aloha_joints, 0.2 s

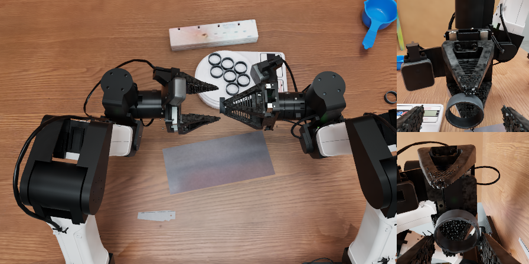R joints 13 115 42 76 -78 94, 332 -6 163, 2 100 -1, -3 -1 -100, 31. L joints -9 116 45 70 81 2, 338 23 169, -2 -100 0, -100 2 -2, 58. Camera 21 46 901, 33 1 -94, -2 -100 -1
[-0.164, 2.027, 0.787, 1.225, 1.418, 0.027, 0.66, 0.219, 2.002, 0.729, 1.320, -1.359, 1.634, 0.34]

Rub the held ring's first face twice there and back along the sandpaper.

[-0.190, 2.042, 0.795, 1.232, 1.374, 0.007, 0.66, 0.220, 2.000, 0.760, 1.310, -1.373, 1.652, 0.00]
